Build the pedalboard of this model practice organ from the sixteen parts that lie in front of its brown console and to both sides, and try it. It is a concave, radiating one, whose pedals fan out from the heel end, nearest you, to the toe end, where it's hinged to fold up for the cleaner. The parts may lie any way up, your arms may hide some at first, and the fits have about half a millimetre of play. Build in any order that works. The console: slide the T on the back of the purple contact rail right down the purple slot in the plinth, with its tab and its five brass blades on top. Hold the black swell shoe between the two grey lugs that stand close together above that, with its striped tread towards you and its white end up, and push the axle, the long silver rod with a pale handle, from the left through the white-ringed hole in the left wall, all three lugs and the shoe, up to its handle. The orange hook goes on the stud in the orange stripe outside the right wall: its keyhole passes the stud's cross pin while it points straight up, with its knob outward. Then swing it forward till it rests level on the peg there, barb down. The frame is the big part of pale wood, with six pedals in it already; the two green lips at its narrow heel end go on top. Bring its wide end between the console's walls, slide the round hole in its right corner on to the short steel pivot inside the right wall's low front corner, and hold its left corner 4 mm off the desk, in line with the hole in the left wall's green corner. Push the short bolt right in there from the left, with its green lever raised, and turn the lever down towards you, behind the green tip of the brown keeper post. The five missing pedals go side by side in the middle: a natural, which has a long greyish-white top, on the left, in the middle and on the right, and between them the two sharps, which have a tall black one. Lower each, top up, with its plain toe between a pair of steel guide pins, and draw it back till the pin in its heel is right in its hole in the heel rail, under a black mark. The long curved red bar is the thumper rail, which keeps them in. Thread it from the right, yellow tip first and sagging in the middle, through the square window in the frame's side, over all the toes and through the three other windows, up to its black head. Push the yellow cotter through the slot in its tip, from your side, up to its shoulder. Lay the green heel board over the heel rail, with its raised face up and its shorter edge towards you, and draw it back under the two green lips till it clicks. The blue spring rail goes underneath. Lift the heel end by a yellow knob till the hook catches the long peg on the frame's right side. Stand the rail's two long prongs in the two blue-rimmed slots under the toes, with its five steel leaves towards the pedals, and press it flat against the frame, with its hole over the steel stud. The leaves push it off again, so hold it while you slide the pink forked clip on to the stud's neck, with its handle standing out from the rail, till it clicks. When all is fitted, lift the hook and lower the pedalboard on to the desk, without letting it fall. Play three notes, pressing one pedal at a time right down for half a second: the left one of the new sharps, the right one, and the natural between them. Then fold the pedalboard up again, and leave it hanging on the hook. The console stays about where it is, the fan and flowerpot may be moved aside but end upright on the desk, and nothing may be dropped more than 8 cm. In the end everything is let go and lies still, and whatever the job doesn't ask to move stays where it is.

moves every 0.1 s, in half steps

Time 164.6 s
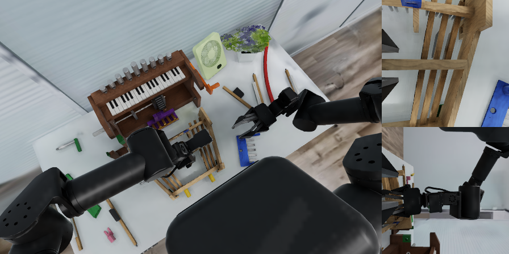C572 R537664301414493449449500586033e623613298 L497697289526594523551507415033e424612235

hold
L498500499501500498467
L498500499501500498467
L501500498500500500479
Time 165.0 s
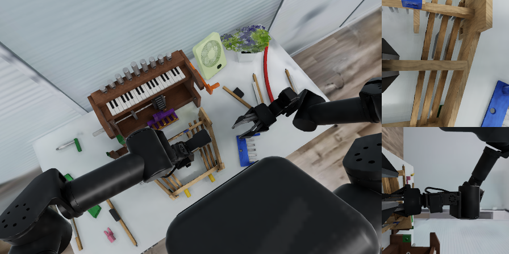C572 R537664301414493449449500586033e623613298 L497697289527593524552507415014e424612234

L501500498498500499487
L501500498498500499487
L501500498500500500487
hold
L501490498
